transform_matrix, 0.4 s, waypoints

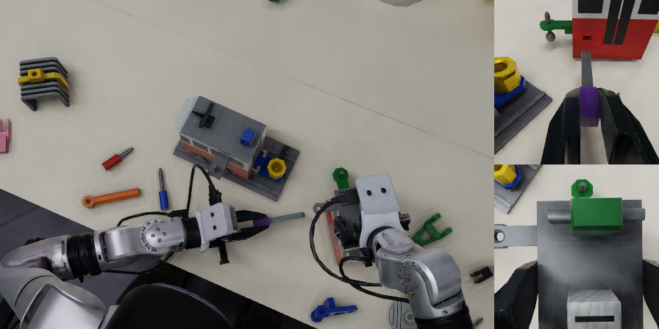R 295 -150 118, 40 27 -87, 56 -83 0, 68. L 234 -10 57, 54 -80 -27, -82 -57 2, 14. Camera 105 -42 946, 23 10 -97, 40 -92 0
right matrix: 0.723 0.563 0.401 0.295 0.492 -0.827 0.274 -0.150 0.486 -0.001 -0.874 0.118; gripper: 0.068
left matrix: 0.169 -0.824 0.541 0.234 -0.207 -0.566 -0.798 -0.010 0.964 0.023 -0.267 0.057; gripper: 0.014

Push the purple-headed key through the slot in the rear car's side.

right matrix: 0.709 0.576 0.406 0.296 0.502 -0.818 0.283 -0.148 0.495 0.004 -0.869 0.109; gripper: 0.027
left matrix: 0.144 -0.819 0.555 0.252 -0.205 -0.574 -0.793 -0.038 0.968 0.001 -0.251 0.045; gripper: 0.000
